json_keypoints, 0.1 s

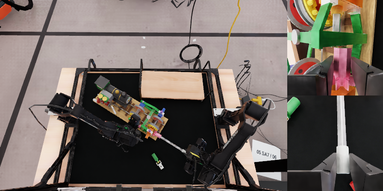R -187 -210 62, 34 55 -76, 85 -52 1, 15. L -44 49 60, 46 -57 -69, -60 37 -71, 20. Camera -297 6 1043, 41 1 -91, 1 -100 -1
{"right": {"points": [-227.8, -275.2, 153.3, -201.4, -200.5, 61.6, -171.8, -218.6, 61.9]}, "left": {"points": [-98.7, 116.6, 142.2, -55.9, 55.9, 45.9, -32.0, 41.2, 74.0]}}

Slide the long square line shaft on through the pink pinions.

{"right": {"points": [-227.9, -275.2, 153.3, -195.1, -204.3, 61.6, -178.0, -214.8, 61.8]}, "left": {"points": [-94.3, 113.7, 142.4, -47.6, 50.5, 50.7, -31.4, 40.6, 69.7]}}
